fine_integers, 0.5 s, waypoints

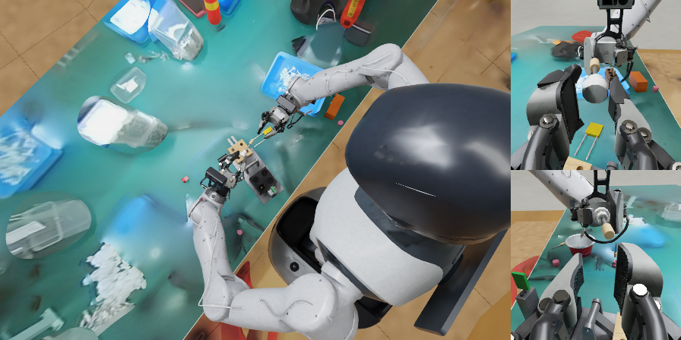R 395 -68 241, 0 99 17, 100 0 0, 27. L 397 41 248, 9 -96 26, -100 -10 1, 21. Camera 215 203 1179, 12 -16 -98, -77 -63 1
39494,-6786,24145,-10785,-10830,-12871,2686,39714,4121,24796,10790,-9684,13937,2145

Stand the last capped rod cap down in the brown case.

40160,-3158,24858,-9909,-10965,-12133,2720,39549,3857,24530,10653,-9568,13968,972
